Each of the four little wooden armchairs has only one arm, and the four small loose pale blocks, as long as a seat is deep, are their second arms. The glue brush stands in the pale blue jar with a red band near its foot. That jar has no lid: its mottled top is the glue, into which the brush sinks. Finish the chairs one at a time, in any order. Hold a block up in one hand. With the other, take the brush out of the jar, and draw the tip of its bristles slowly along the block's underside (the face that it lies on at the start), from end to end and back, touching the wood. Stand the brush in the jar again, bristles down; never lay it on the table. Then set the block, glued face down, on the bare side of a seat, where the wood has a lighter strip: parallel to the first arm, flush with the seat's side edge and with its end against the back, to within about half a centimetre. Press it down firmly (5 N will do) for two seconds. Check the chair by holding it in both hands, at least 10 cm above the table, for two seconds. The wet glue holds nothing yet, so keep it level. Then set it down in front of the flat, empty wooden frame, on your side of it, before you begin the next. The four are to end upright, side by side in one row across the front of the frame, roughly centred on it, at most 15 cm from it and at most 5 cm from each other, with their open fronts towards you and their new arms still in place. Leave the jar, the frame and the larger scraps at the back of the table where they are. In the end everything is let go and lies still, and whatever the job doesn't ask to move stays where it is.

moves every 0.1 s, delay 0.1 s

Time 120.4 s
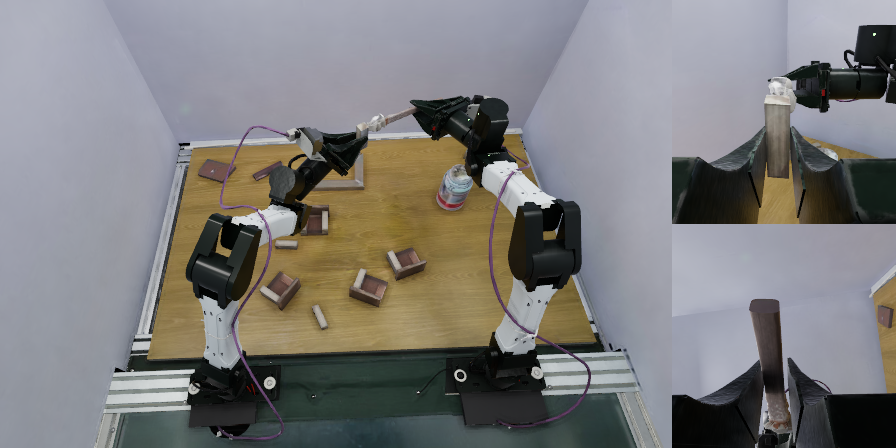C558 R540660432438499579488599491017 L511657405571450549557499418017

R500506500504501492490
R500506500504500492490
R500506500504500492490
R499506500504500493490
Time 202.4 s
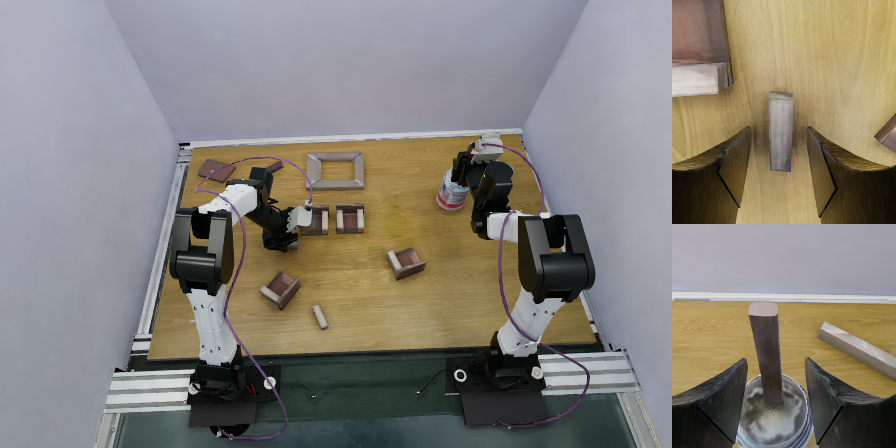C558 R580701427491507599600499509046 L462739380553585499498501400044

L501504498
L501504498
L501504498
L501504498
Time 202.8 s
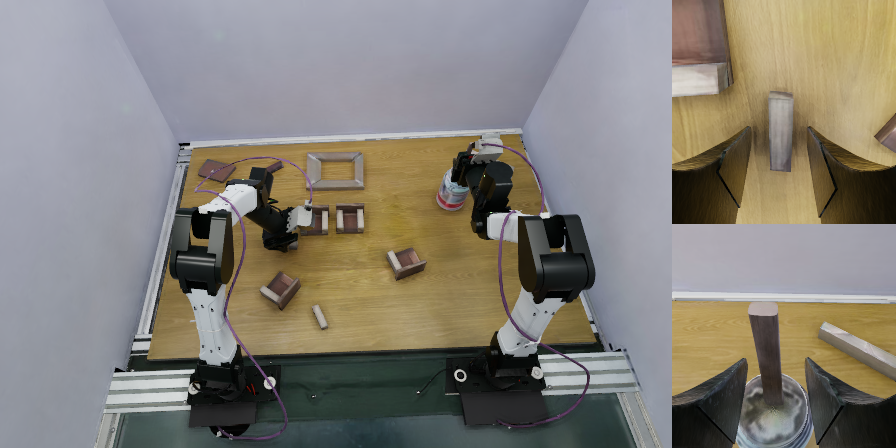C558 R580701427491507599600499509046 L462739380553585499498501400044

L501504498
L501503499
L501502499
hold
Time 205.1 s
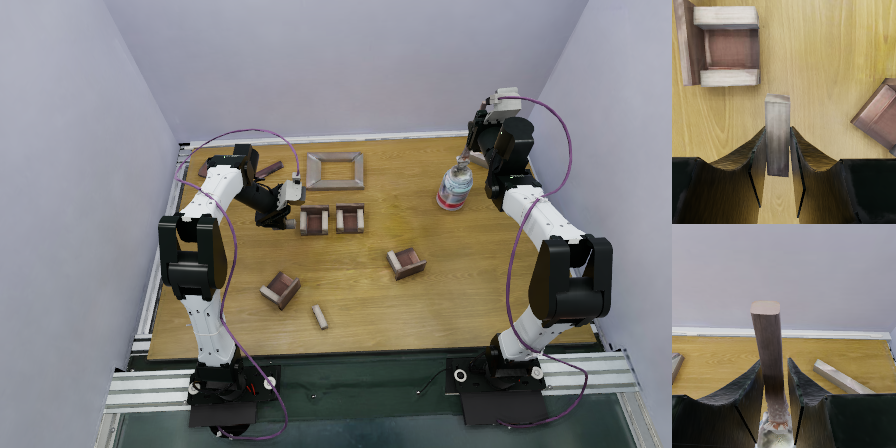C558 R579671428491506599600500509017 L463718383564577502501501400017

R499459492498498511490 L517457511508493482490
R500466493495497518490 L521454514509491479490
R500470496492495524490 L527449516511490475490
R502475499492495528490 L530445517511489472490
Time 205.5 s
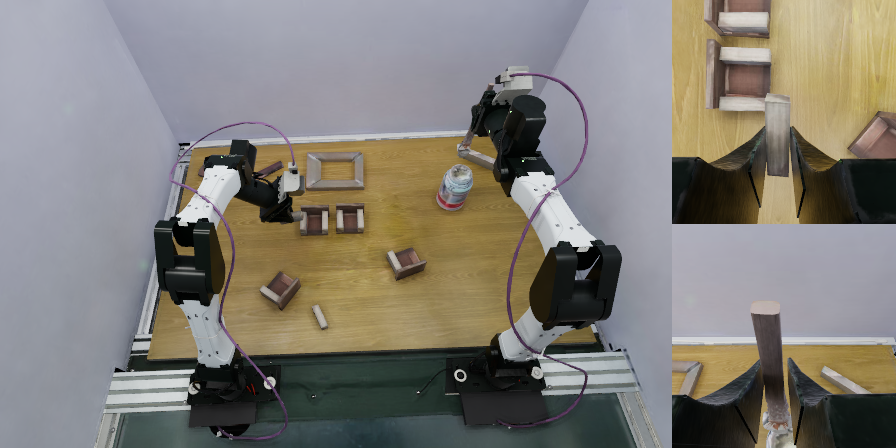C558 R578656428488507599599508511017 L469710384576565508508503400017

R500490501489494530490 L533443519512489471490
R497504504487493531490 L534441521513489470490
R494508504486493531490 L536440522513490470490
R493503503488493531490 L537436523514491470490
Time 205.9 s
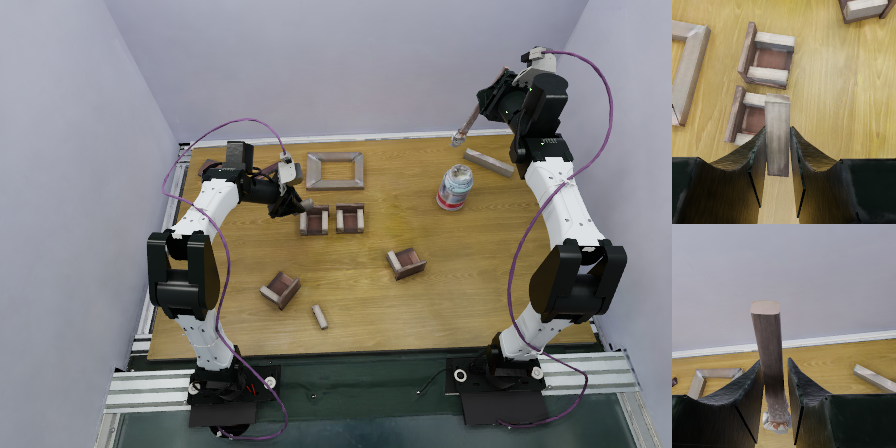C558 R578649429483510598595529514017 L476702387586547520520505402017

R492498502489493531490 L535433524516490469490
R491495502490493531490 L534430524517490469490
R490497503491494531490 L532427523517489469490
R492498501493495524490 L523433520516491476490
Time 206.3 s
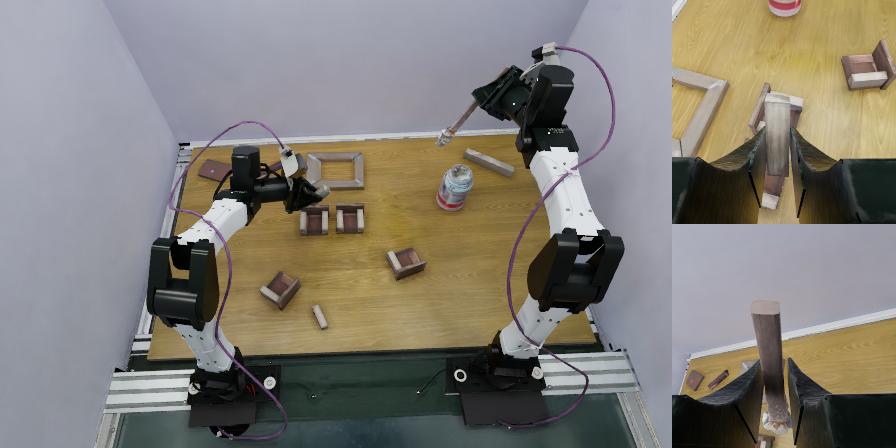C558 R576651432474516595583555514017 L487695391592524530530504405017

R491500501493495524490 L522432520516490476490
R490498502493495524490 L521437522515487475490
R488497503493495527490 L523441524513485472490
R485498503493495529490 L525445524512484470490
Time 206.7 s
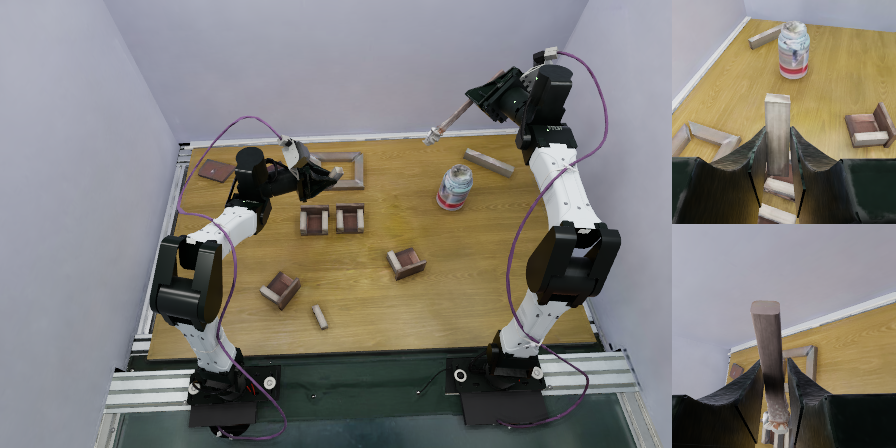C558 R572653433465518592566575510017 L497680395594498535535507407017

R483499503493495530490 L523443525511483469490
R480499504494495530490 L520438524512482467490
R476503503493494530490 L518433524513482466490
R472509503492493531490 L512432523513483468490
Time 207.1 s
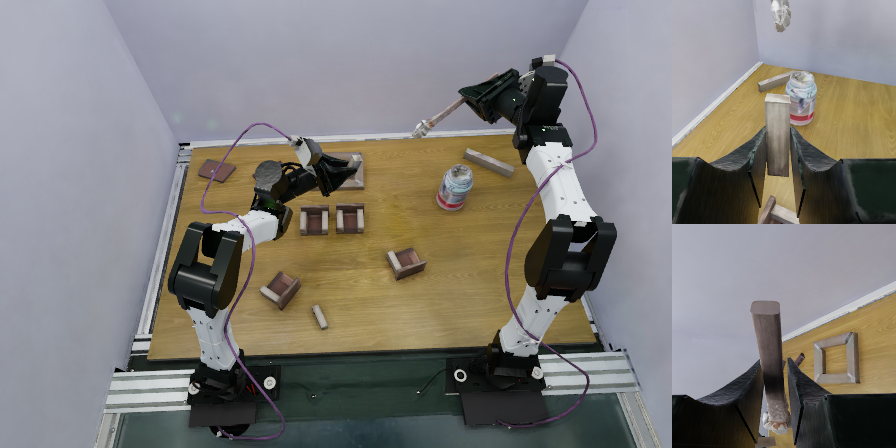C558 R568653434458516589545589505017 L508675399588478542543502410017

R468512502491493531490 L506434521513483471490
R464511501492493531490 L495443516511486478490
R464508500493493530490 L489453513509488483490
R474502499496495523490 L486461511507490487490
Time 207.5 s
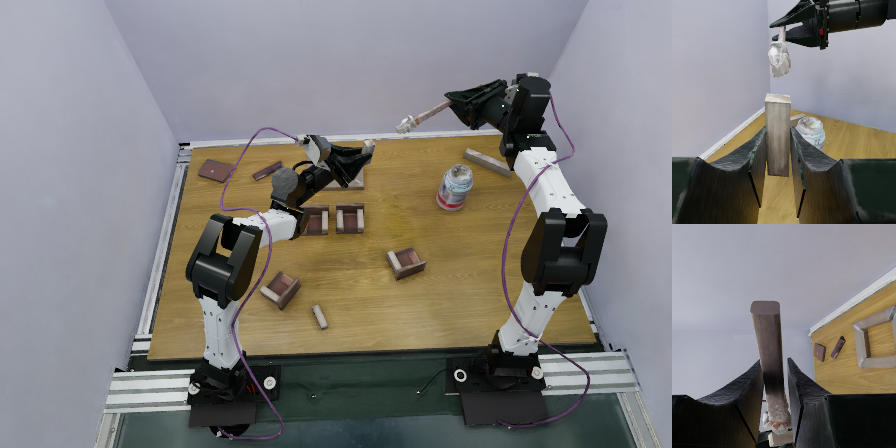C558 R560657435450513586519598497017 L515667402579460546550500413017

R478500499497496520490 L487467510506491489490
R482499498498497517490 L488470510505492491490
R481500497498497516490 L489471509505493491490
R482504498497497514490 L489472509505493492490
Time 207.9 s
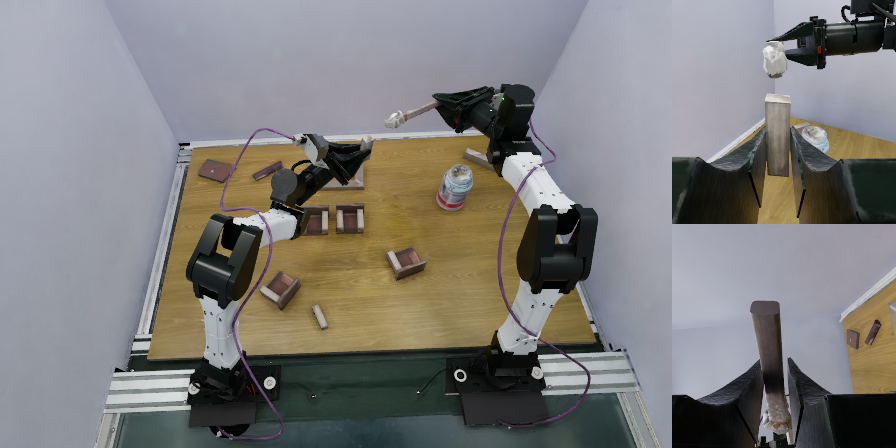C558 R554658435446508584503600493017 L514665403577457547552500415017

R484505498497497512490 L489472509505493492490
R488504499498498510490 L490472509505493492490
R491504499498499509490 L490472509505493492490
R491505498498499509490 L489472509505493492490
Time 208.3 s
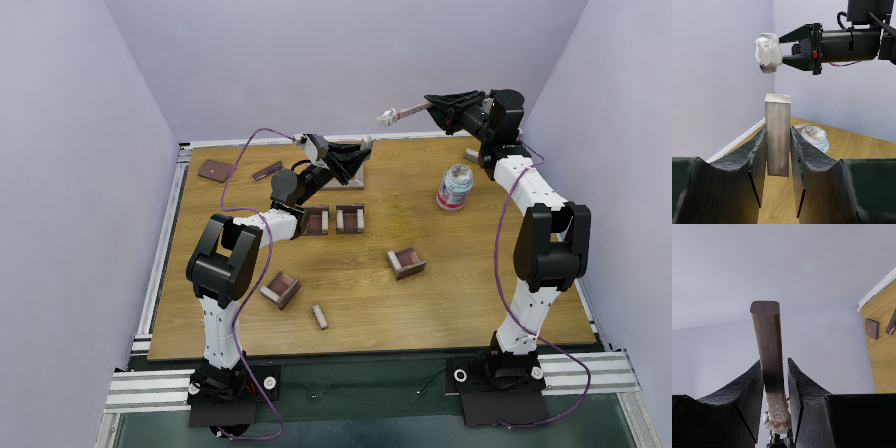C558 R549659435443505582493599489017 L514665403577457547552499414017

R490506498498499509490 L489472509505493492490
R491506498498499508490 L490473509505493492490
R495505499499499506490 L489473509505493492490
R498504499499500504490 L490473508505493492490
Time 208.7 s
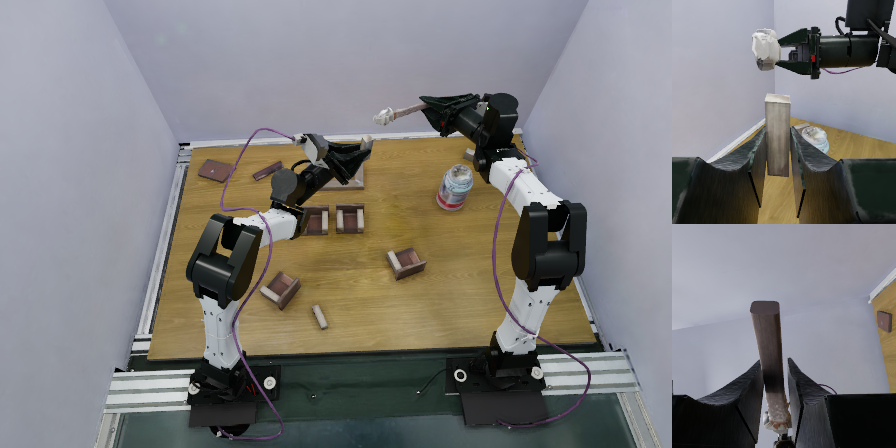C558 R545659434441502581486598487017 L514665403577457547552499415017

R500503499 L490473508505493492490
R500504499 L490473508505493492490
R500504499 L490473508505493492490
R500504499 L490473508505493492490
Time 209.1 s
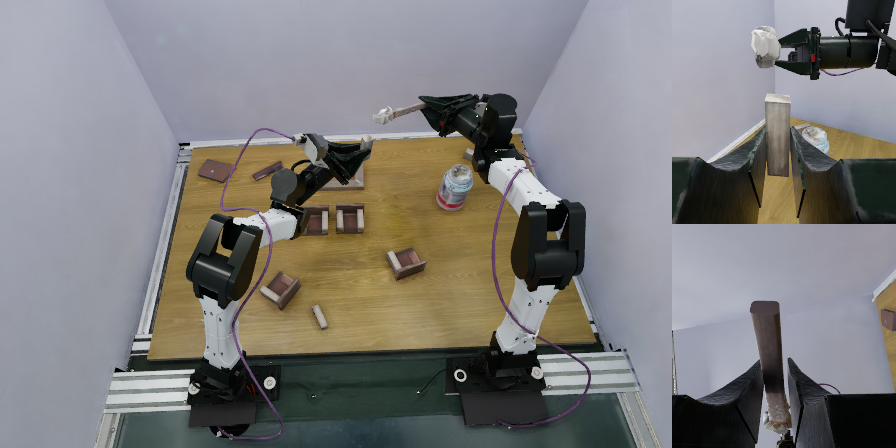C558 R545659434441502581485598487017 L514664403577457547552499415017

R500504499 L490475507505494493490
R500504499 L492482506504495495490
R500504499 L494490504502497497490
R500503499 L496495503
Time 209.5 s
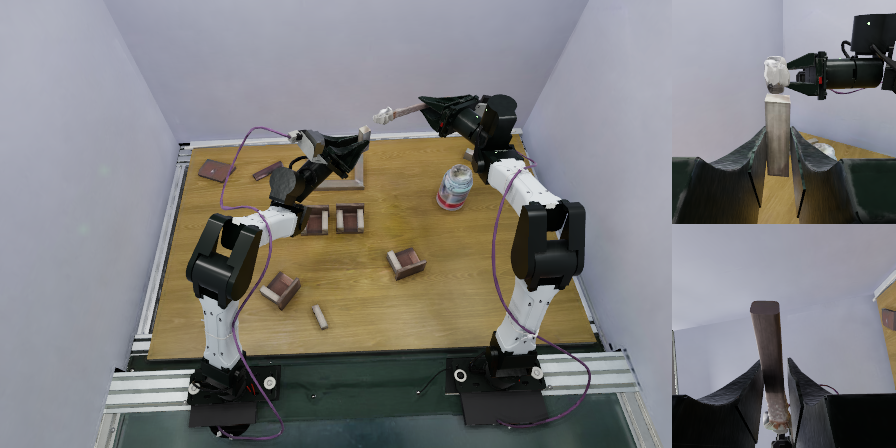C558 R545660434441501581484598486017 L512659404573451548556501417017

L496497503
L497497503
L497498503
L497498503
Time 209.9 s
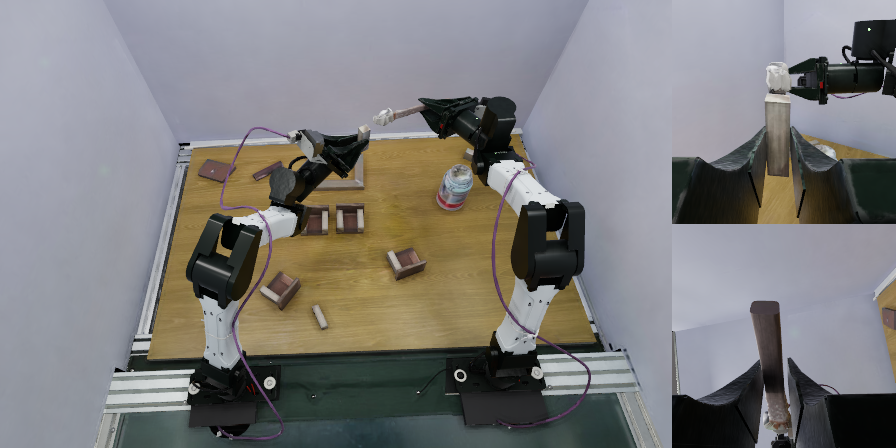C558 R545660434441501581483598486017 L512658404572450548556501417017

L497498503
L497498503
L497498503
L497499503
L498499502
hold
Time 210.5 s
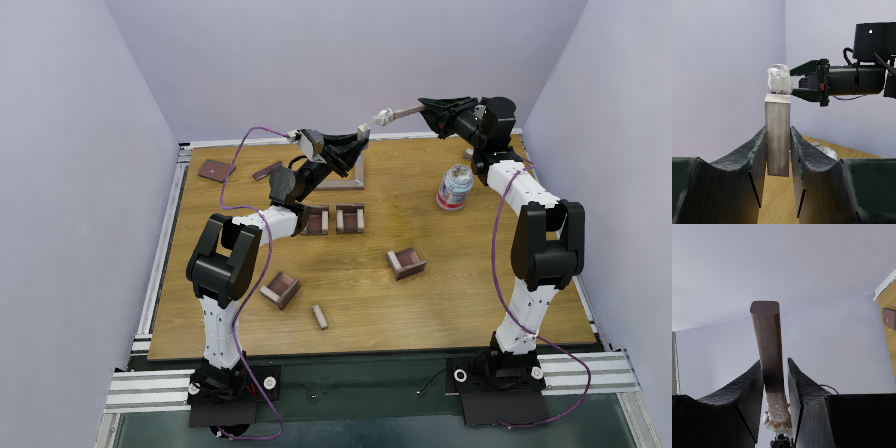C558 R545660434441501581483598486017 L512658404572450549556500417017

hold
R499499499501500499490
R498499498502499498490
R497500498502498497490
R496499497503498496490
R495499497503498497490
R493499496502497497490
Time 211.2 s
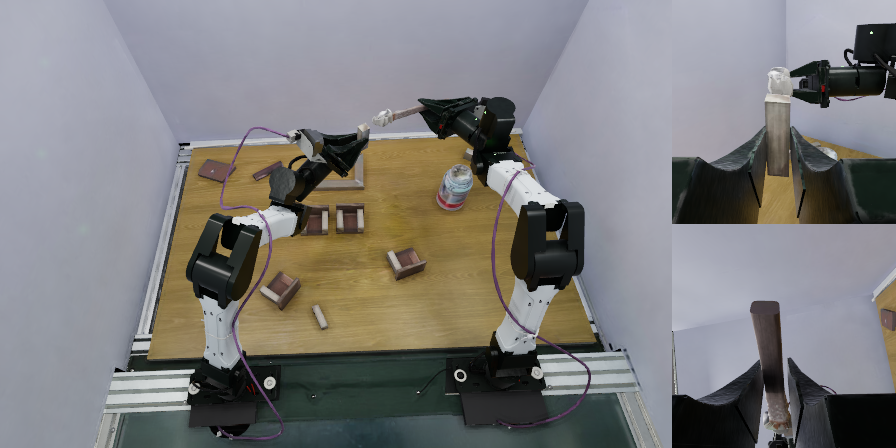C558 R545661434441501581484598487017 L512658405571450549557500418017

R492499496502497498490
R492499496502497498490
R492498496501497498490
R493499496501497499490
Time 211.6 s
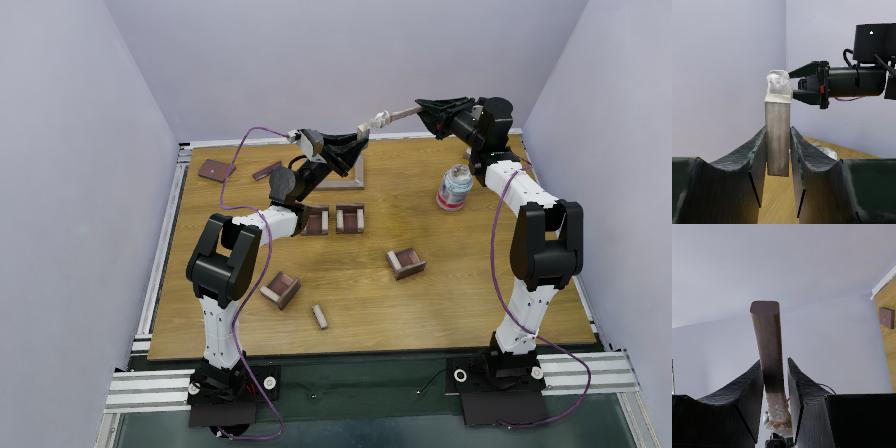C558 R543661433440501580485598487017 L512658405571450549557500418017

R493498496501497499490
R493498496501497499490
R493499496501497499490
R492498496501497499490
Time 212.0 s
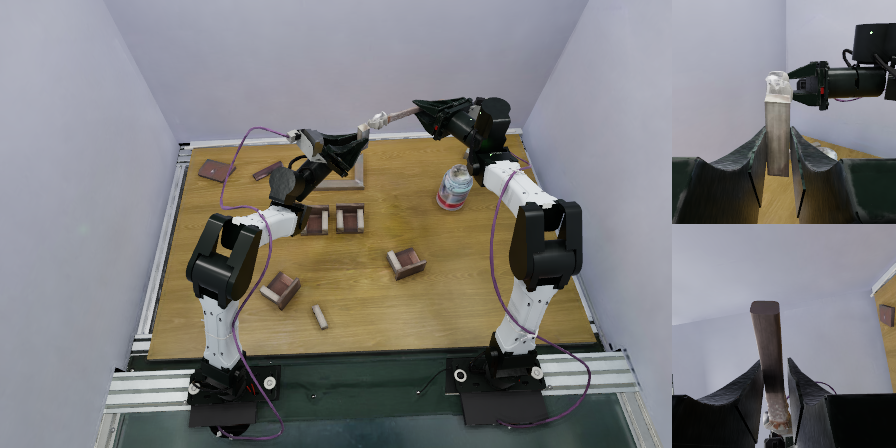C558 R542661433439501579485598487017 L512658405571450549557500418017

R492499496501497499490
R493499496501497499490
R492499495501497499490
R490499495501497499490
R489499495501496499490
R487499494501496499490
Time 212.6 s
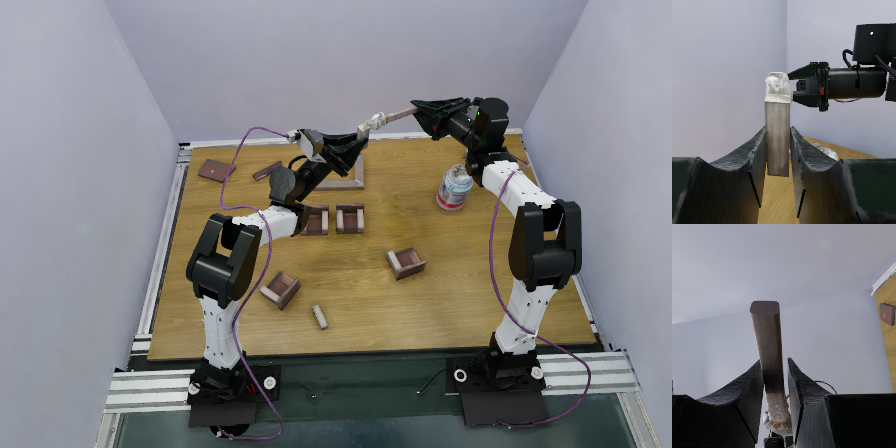C558 R541661433439501579485598487017 L512658405571450549557500418017

R500500500500500500490
hold
hold
hold
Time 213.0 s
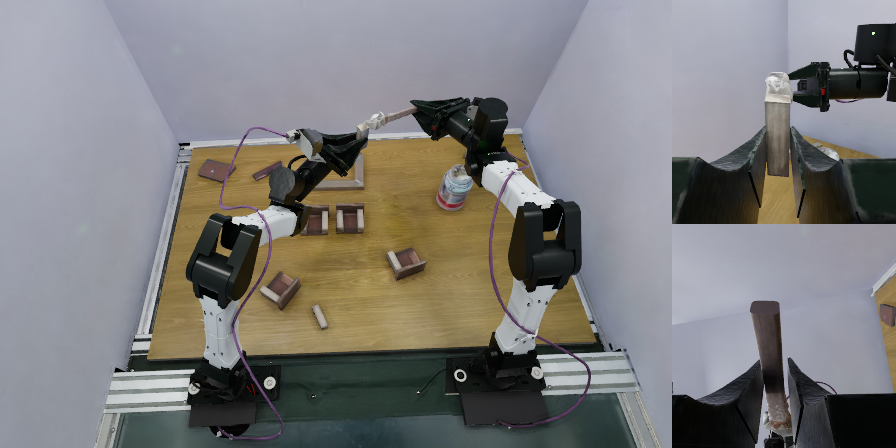C558 R540661433439501579485598487017 L511658405571450549557500418017

R498501499501499499490
R498501498502499497490
R498501498503499496490
R498502498504498495490
R499502498505498494490
R499503498505498493490
R499503498505498492490
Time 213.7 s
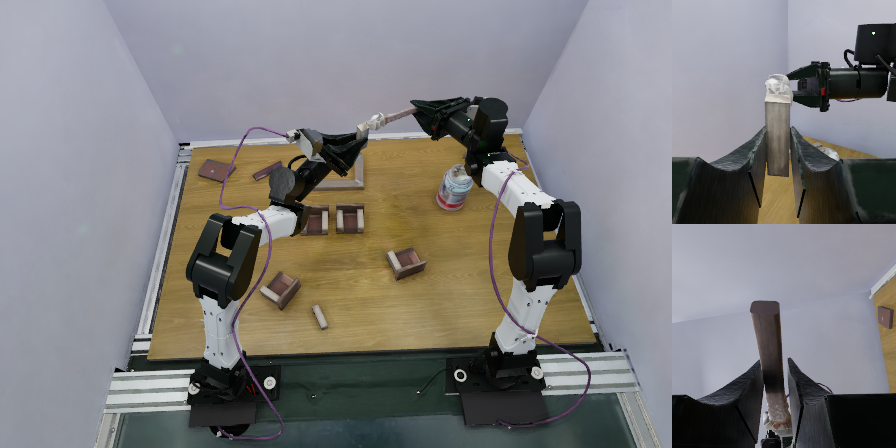C558 R540661433439501580487599489017 L511658405571450549557500418017

R499504498505498492490
R499504497505498492490
R499504497505498492490
R499504497505498492490
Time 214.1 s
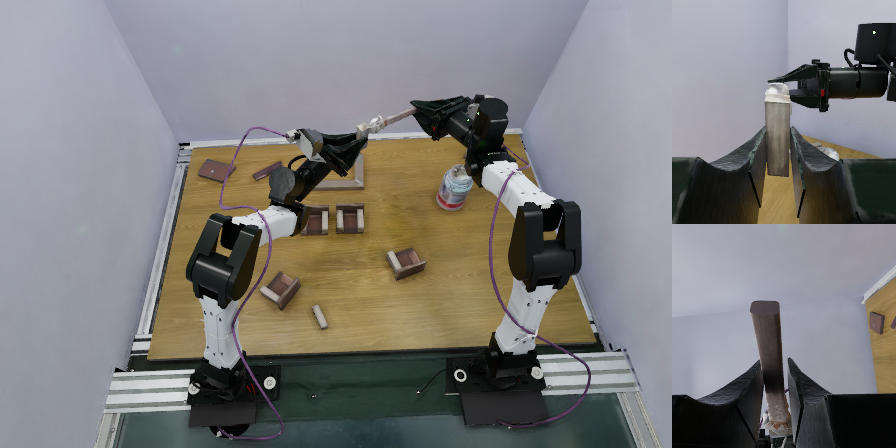C558 R540661433440501580492599493017 L511658405571450549557500418017

R499504497505498492490
R499503497504498493490
R499503497504498493490
R498503497504497493490
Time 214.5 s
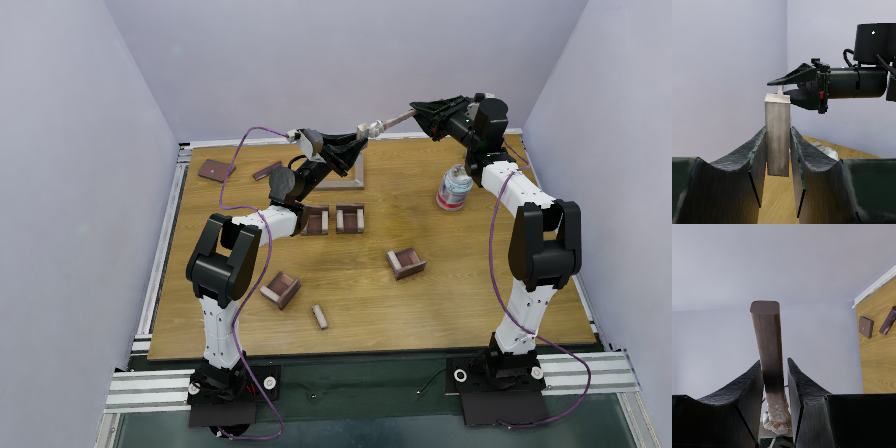C558 R540662433440501580498600497017 L511658405571450549557500418017

R498503497504497493490
R498502497504497493490
R498503497504497493490
R497503497505497493490
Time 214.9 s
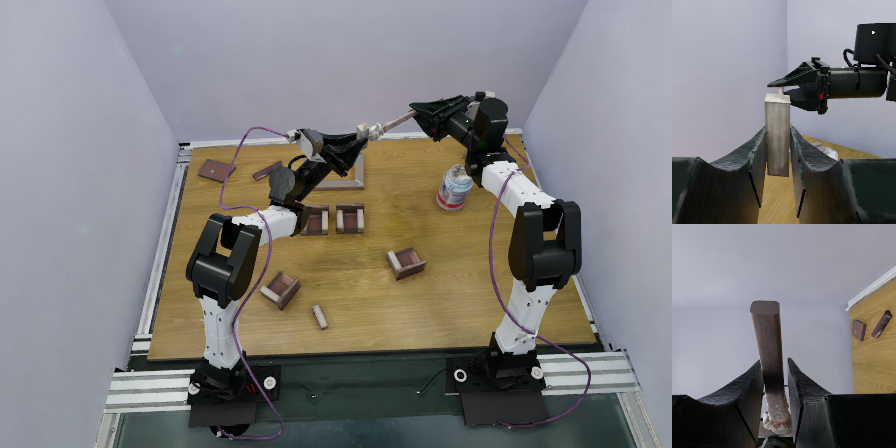C558 R540663433440501580502600500017 L511658405571450549557500418017

R497503497505497493490
R497503497505497493490
R497503497505497493490
R497502497504497494490
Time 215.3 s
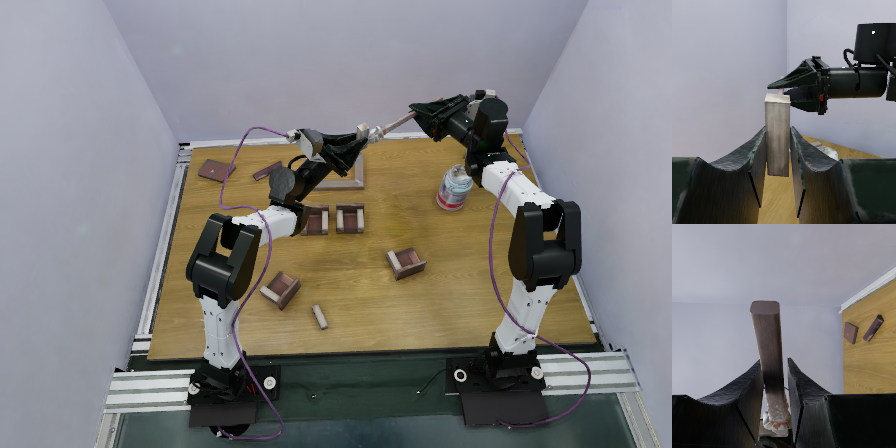C558 R540663433440501580506600504017 L511658405571450549557500418017

R497502497503497495490
R497501497502497497490
R498501497501498498490
R497501497501498498490
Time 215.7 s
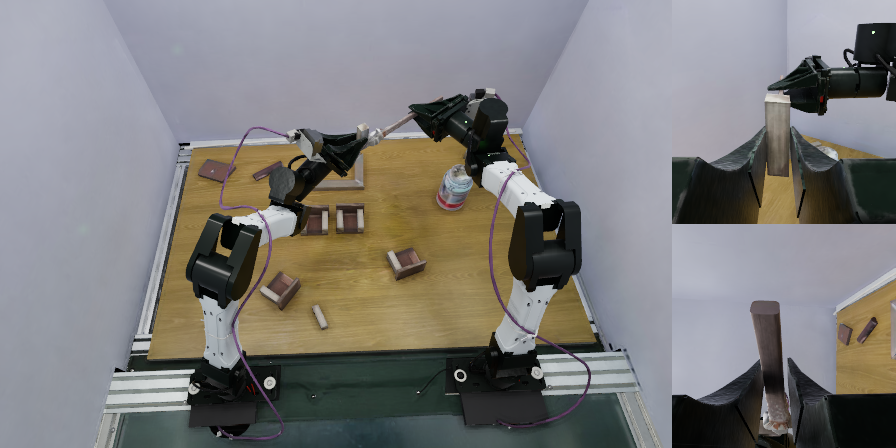C558 R540663433439501579509599506017 L511658405571450549557500418017

R498501497501498498490
R498501497501498498490
R497501497501498498490
R497501498501498498490
R498501498501498498490
R498501497501498498490
R497501497501498498490
R497501497501498498490
R497501497501498498490
R498501497501498498490
R497501497501497498490
R498500498
R498500498
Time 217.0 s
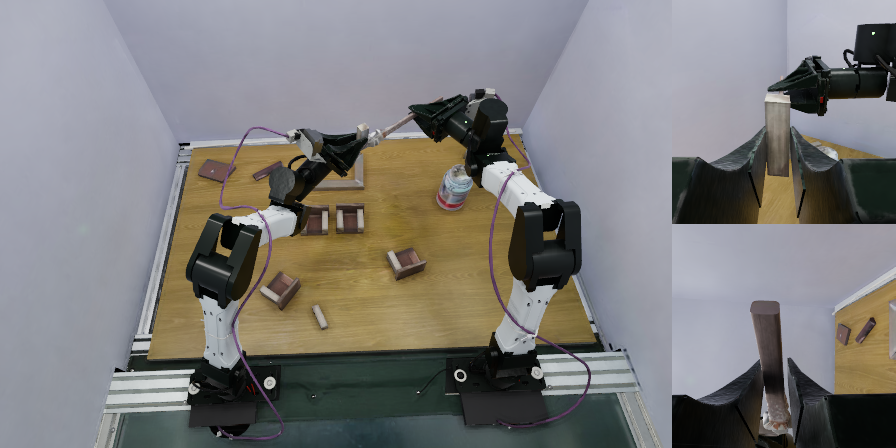C558 R540664433439501579510599506017 L511658405571450549557500418017

R498499498
R498499498
R498499498
R498499498
R498499498
R498499498
R497499498
R497499498
R497499498
R498499498499498501490
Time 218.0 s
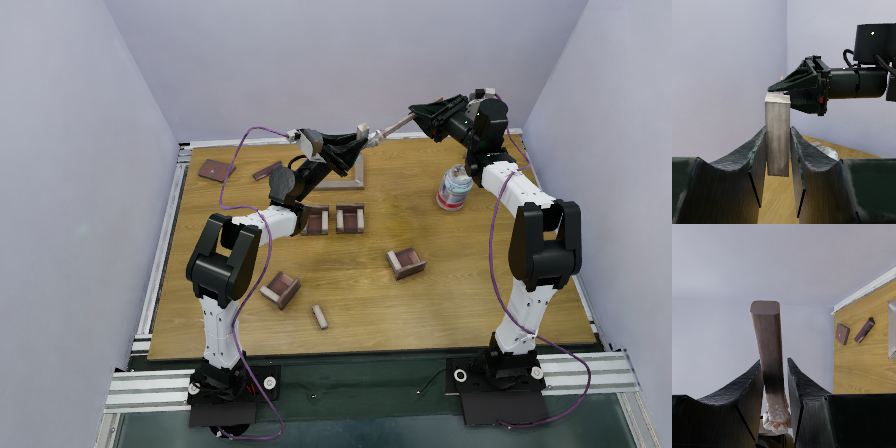C558 R540664433439501579511599507017 L511658405571450549557500418017

R499498499498499502490
R499497499497499504490
R500497499496499505490
R500496499495499506490
R500496499494499507490
R499495499494499508490
R499494499494499509490
R499493499494499509490 L500502501
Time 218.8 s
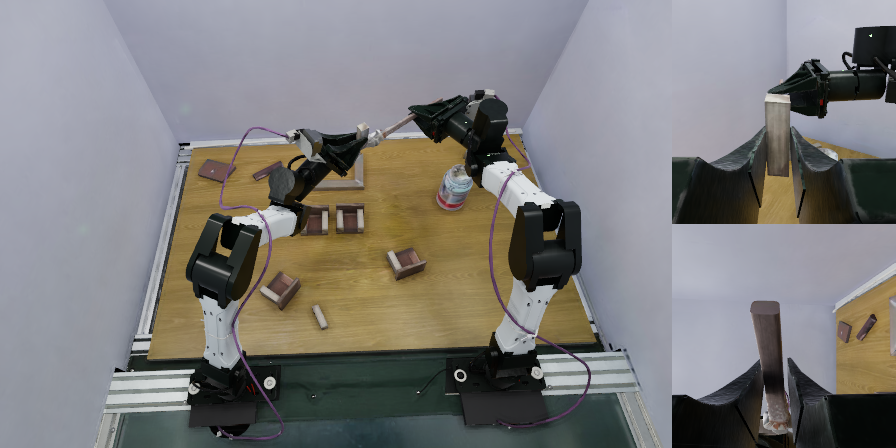C558 R540664432439502579509600504017 L511657405571449549557501418017

R499493499494499510490 L500503501
R500493499494499510490 L500503501
R500492500494499510490 L500503501
R500492500494500510490 L501503501
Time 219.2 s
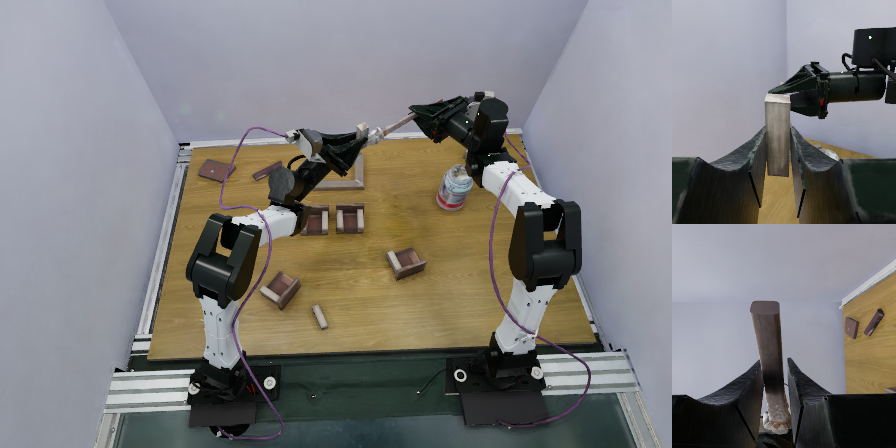C558 R540664432438502579504600500017 L511657404571449548557501418017

R499492500494500510490 L501504501
R499492500494500509490 L501503501
R500492501495500509490 L501503501
R500492501495500509490 L501503501
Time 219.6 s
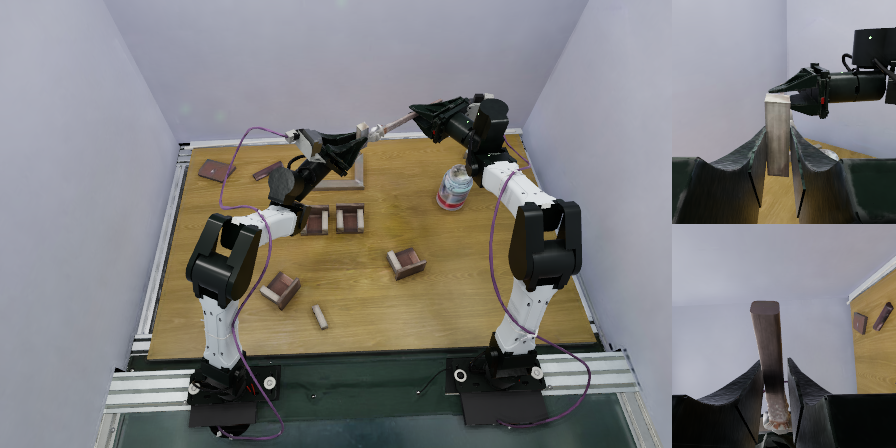C558 R540663432438503578499600496017 L511657405571449548557501418017

R500491501495500510490 L501503501
R499491501494500510490 L500504501
R499491500494500510490 L500503501
R499491500495500510490 L500503501
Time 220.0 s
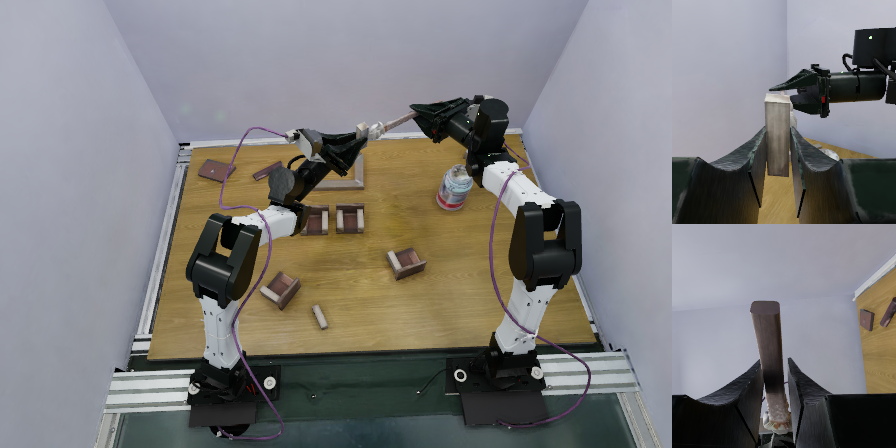C558 R540663432438503578496600493017 L511657405571449549557501418017

R498491500495500510490 L501503501
R498491500495500510490 L501502500
R497491500495500509490 L501502500
R497491500495500509490
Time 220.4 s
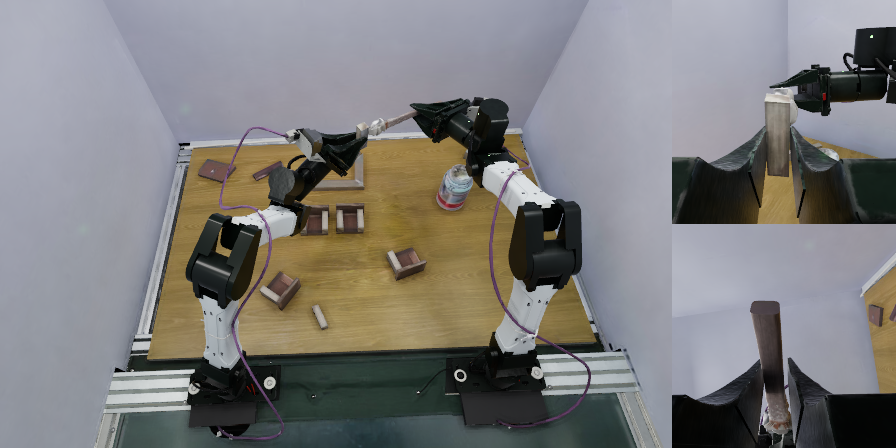C558 R541663432438503578490599488017 L511657405571449549557500418017

R496491500495500509490
R496491500496500508490
R496491500497500507490
R496492500498500505490
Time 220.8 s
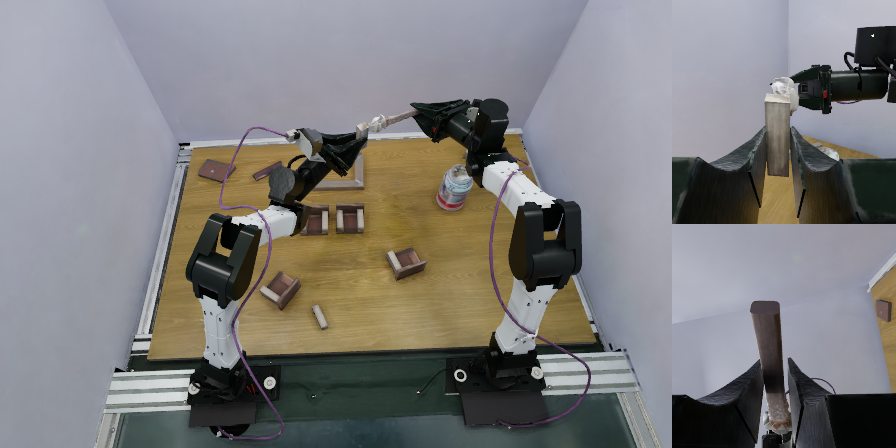C558 R540662432438503578486598485017 L511658405571450550557500418017

R497492500499500504490
R497492500499500504490
R497492500499500504490
R497492500499500504490
R497492500499500504490
R497492500499500504490
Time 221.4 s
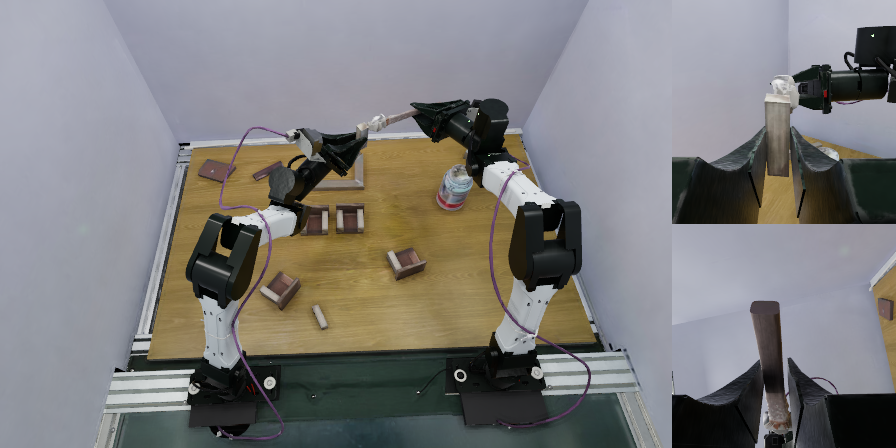C558 R540662432438503578485598484017 L511658405571450550557500418017

R497492500500500503490
R497493500
R498493500
R498494500
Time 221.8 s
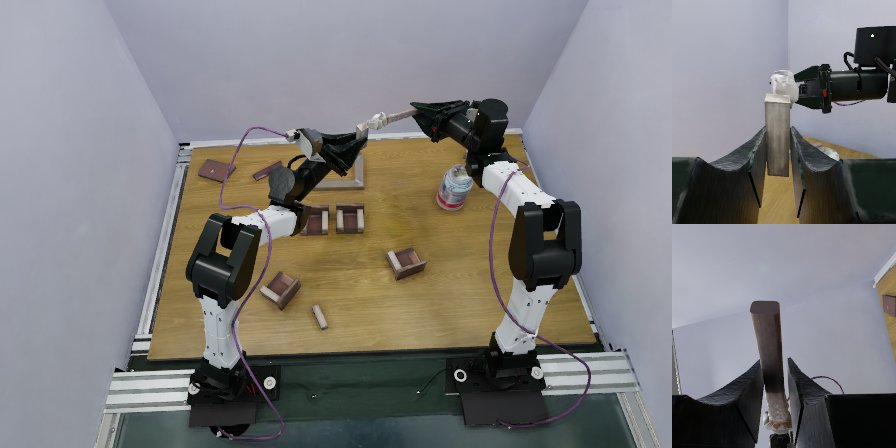C558 R540662432437503578482597482017 L511658405571450549557500418017

R498493500
R498494500
R498494500
R498494500
R498494500
R498494500
R498494500
R498494500
R498494500
R498495500
R499496500
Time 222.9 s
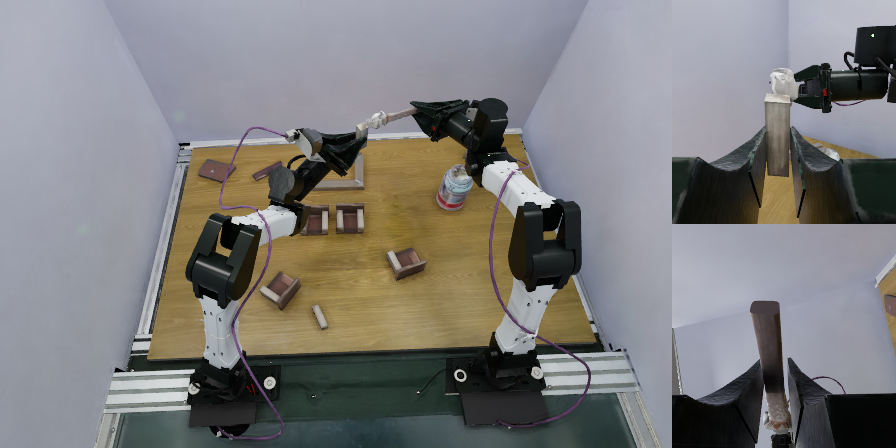C558 R540661432438503578482597482017 L511657405571449549557500418017

R499497500
R499498500
hold
hold
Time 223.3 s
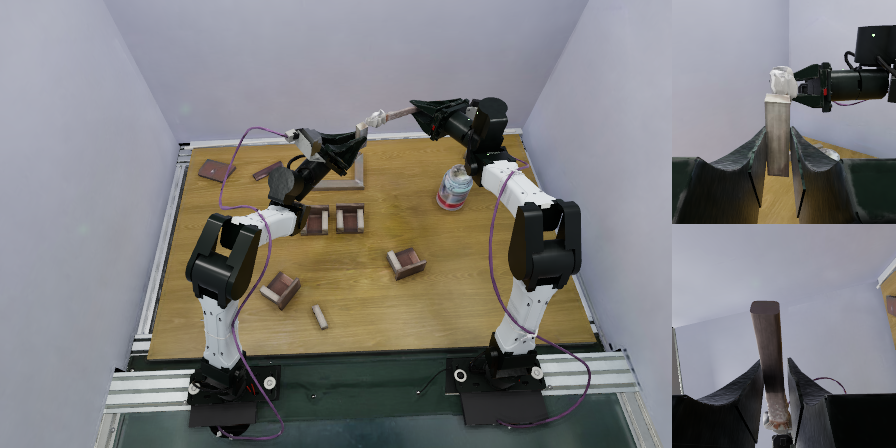C558 R540660432438502578482597483017 L511657405570449549557500418017

hold
R511500506
R522500513
R536498516502501494490 L498505498496498500490
R548501515503503488490 L495507496494495500490
R552507514501505486490 L493505494494494500490
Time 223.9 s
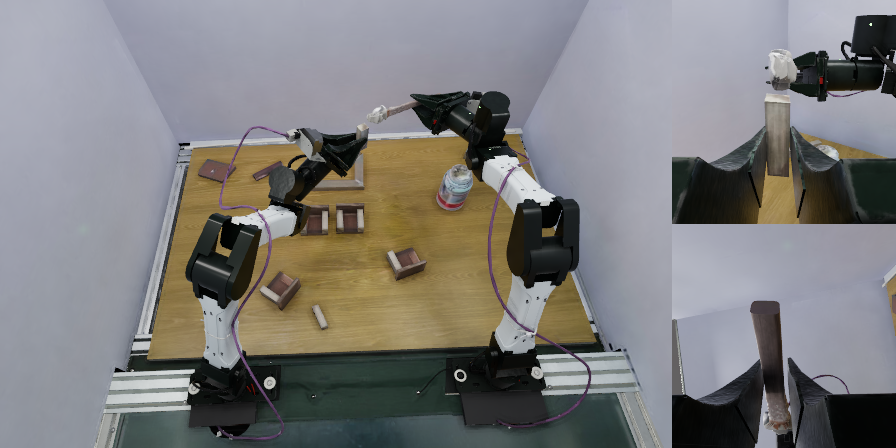C558 R541656434436498576483598488017 L511659405572452550557499418017

R552512510501507481490 L486503491491489499490
R546516506500507478490 L479499488489484498490
R544518503500508474490 L474503486486480498490
R546515501501509472490 L472505487485478498490
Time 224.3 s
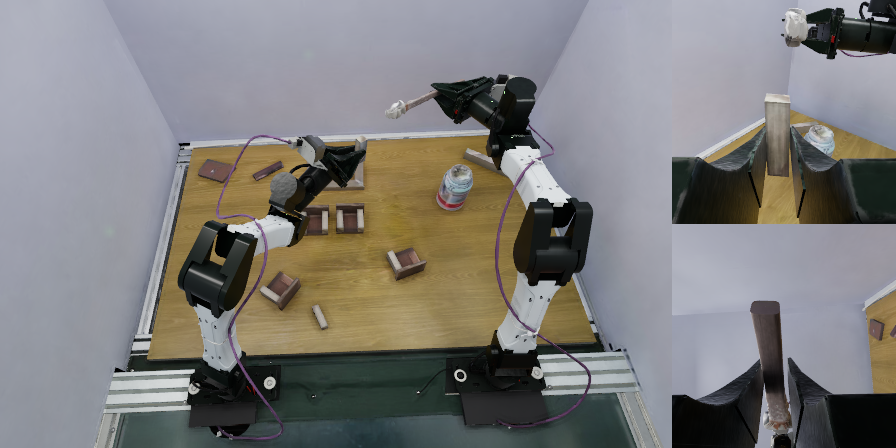C558 R552652437439499579495600496017 L511665403570460559561491421017

R547510498503509471490 L471509491484477499490
R546506495504510471490 L469515494482477500490
R543503492505510471490 L469519494481476500490
R541498490506511470490 L469521493480476500490
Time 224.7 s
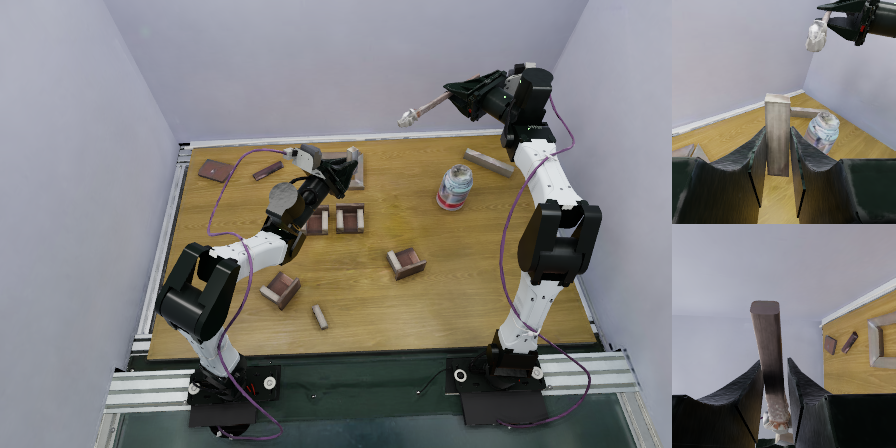C558 R561654438444509582521598503017 L505668396558473577574477437017

R540493488507511470490 L469521491480476500490
R539490487508512469490 L469522491479477500490
R539491486508512469490 L468523490479477500490
R538494486508513469490 L468525489478476499490
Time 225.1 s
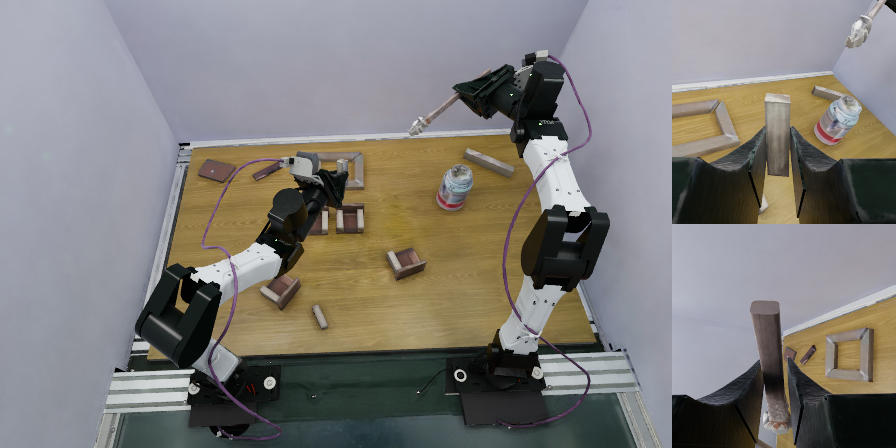C558 R566652437451514586545589511017 L499674392543491590585469457017

R536497487508513470490 L468527488478476500490
R536499487508513470490 L468529487478476500490
R532504486507513470490 L468527488478476500490
R529512485505513470490 L468522488480476499490
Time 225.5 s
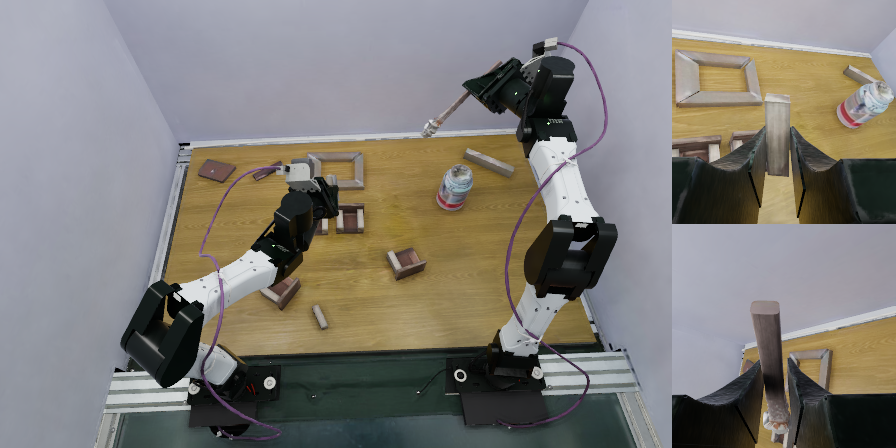C558 R571647434460513591566572519017 L493682387526513596591464480017

R525517486505513470490 L470516488481476498490
R523518487505513470490 L470511488482476498490
R520517487507512469490 L471510487483476498490
R521514488508512469490 L470512487482476498490
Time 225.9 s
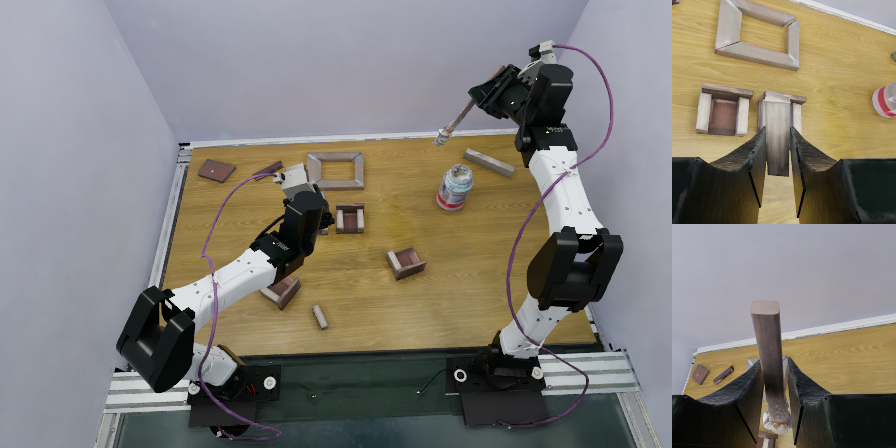C558 R574650432469514594582555519017 L487690383510532594594465502017

R521514488510512469490 L470515485482476499490
R521513488510513469490 L471518485481476500490
R520518488511513469490 L471522485481476501490
R519521489511513469490 L472526485480476502490
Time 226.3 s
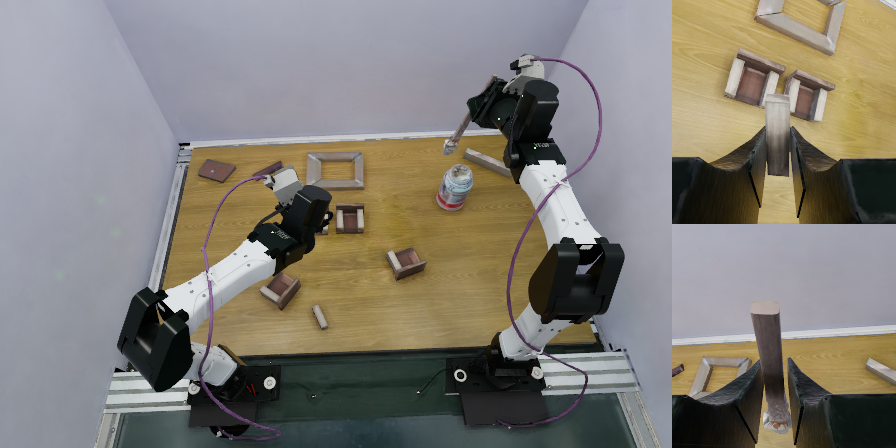C558 R574654429477512597594530518017 L481693378494550587591466525017

R520527491509512476490 L470527484480476503490
R521530494507511482490 L469524484480476503490
R522520496505509489490 L468523484481476504490
R521509496503508493490 L467523484481476504490
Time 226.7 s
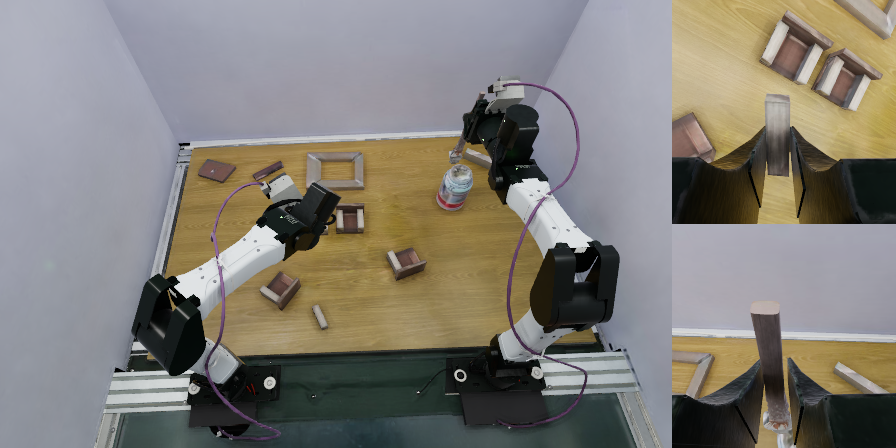C558 R574664427484508598599506515017 L475701372478569569584477550017

R519500496502507495490 L468525482481476503490
R518502495501506496490 L470527481480477503490
R517505495500506497490 L471529481482480502490
R516506495499506497490 L474528482485483502490
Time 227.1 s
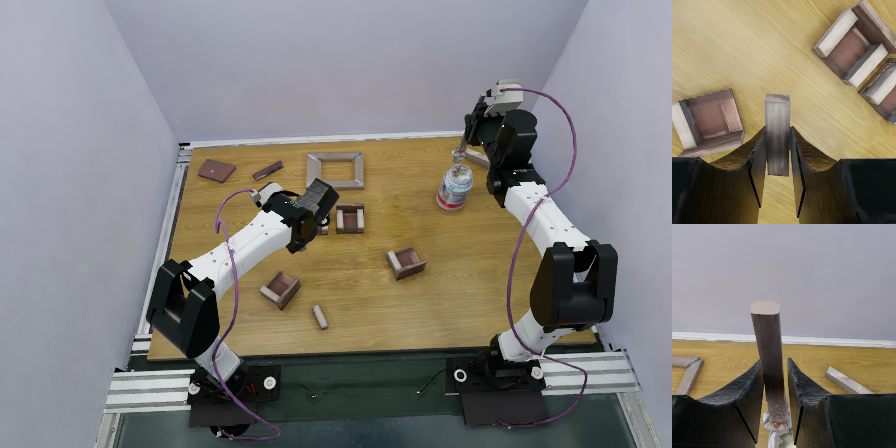C558 R575664427486504599599503514017 L468708366464580548572491568017

R516507494498506498490 L477525484489486501490
R516509494498506498490 L480523486491489502490
R516509494498505498490 L484521489493492502490
R515509494498505498490 L486519492495494503490
